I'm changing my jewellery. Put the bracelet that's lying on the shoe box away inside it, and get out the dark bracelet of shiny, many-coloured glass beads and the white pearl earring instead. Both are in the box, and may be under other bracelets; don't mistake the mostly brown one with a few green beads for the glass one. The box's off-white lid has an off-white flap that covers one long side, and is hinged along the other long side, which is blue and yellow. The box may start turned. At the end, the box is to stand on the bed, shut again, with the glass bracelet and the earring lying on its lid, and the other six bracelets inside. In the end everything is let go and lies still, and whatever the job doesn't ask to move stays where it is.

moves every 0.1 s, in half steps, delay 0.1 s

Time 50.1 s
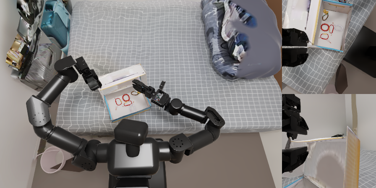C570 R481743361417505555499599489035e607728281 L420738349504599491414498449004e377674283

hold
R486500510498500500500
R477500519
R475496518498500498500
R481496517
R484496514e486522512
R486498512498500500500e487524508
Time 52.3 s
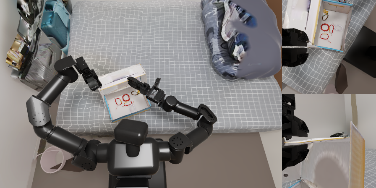C570 R472743367417507555500599486020e600736288 L420738349504599491414498449004e377674283

R500500500500500500492
R500500500500500500493
R500500500500500500494
R500500500500500500495
R500500500500500500495
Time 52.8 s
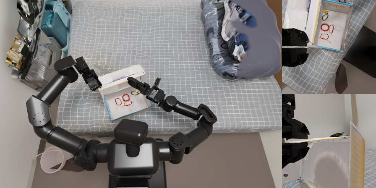C570 R472743367417507555500599486008e600736288 L420738349504599491414498449004e377674283

R500500500500500500495
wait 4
R500500500500500500506
hold
hold
hold
L500500500500500500514
L500500500500500500514
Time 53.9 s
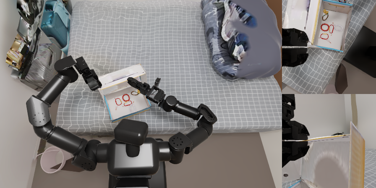C570 R472743367417507555500599486003e600736288 L420738349504599491414498449005e377674283

L500500500500500500512
L500500502500500500506
hold
hold
hold
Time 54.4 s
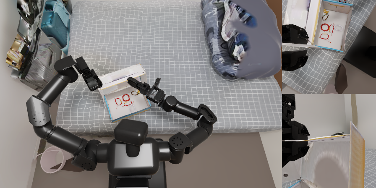C570 R472743367417507555500599486003e600736288 L420738349504599491414498449018e377674283

hold
L500470502
L497440506
L498422510
R510498473 L481444505502500500516
R521496444504500501500 L463466502502500500516e504484488
R525496429e535500445 L454476499500500498512e500486486
